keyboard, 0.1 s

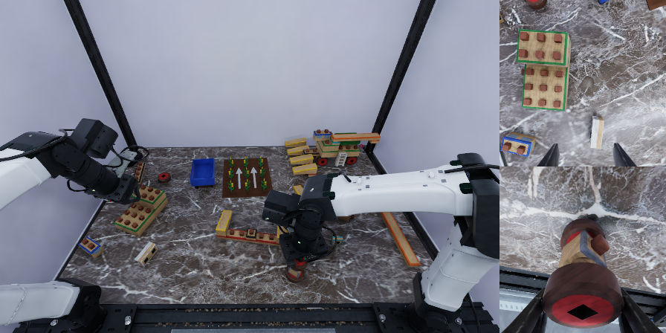R 120 573 294, -1 100 0, 97 1 23, 51. L -328 453 415, 11 91 39, 96 0 -27, 43. Camera 660, -1 65 76, 100 1 0

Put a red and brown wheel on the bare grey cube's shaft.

R> f2 x41
